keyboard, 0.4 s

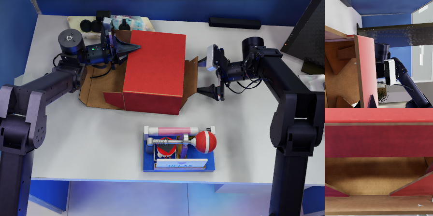R 151 810 492, -90 43 8, 9 1 100, 87. L -36 745 546, 97 -2 24, -1 -100 -4, 3. Camera 868, 5 90 43, 100 -5 0

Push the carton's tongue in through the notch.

R> r1 s1 L> x3
